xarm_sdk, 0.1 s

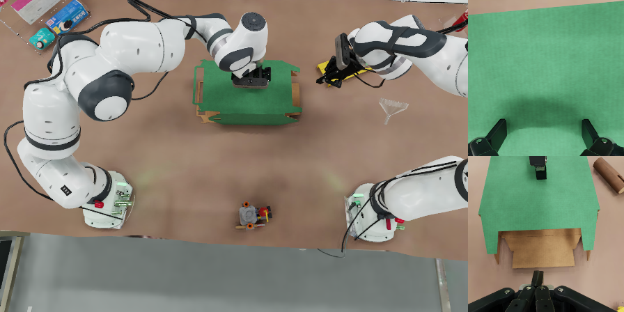R 431 -295 171, -1 50 -86, 100 1 0, 0. L 430 -27 125, 2 -4 -100, 0 100 -4, 91. Camera -145 23 1114, 26 0 -96, 5 -100 1
right.set_servo_cartesian([431.1, -294.7, 171.4, -179.9, -30.3, 90.7])
right.set_gripper_position(0)
left.set_servo_cartesian([430.4, -26.5, 125.4, -177.6, 1.4, 179.9])
left.set_gripper_position(850)

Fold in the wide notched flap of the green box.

right.set_servo_cartesian([431.6, -280.6, 169.3, -179.8, -30.6, 91.1])
right.set_gripper_position(3)
left.set_servo_cartesian([432.8, -8.5, 101.3, -179.3, 0.0, 181.1])
